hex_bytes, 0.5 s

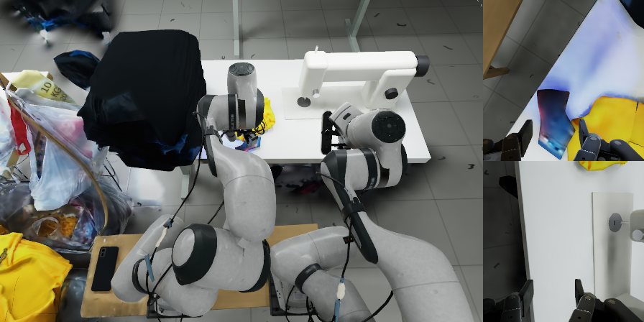R 312 780 513, 3 87 50, 5 -50 87, 53. L -4 881 575, 1 100 0, -56 0 83, 58. Camera 1696, -1 88 48, 100 2 0

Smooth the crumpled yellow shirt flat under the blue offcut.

80080080080080080067E82A7CD80A81280381358C
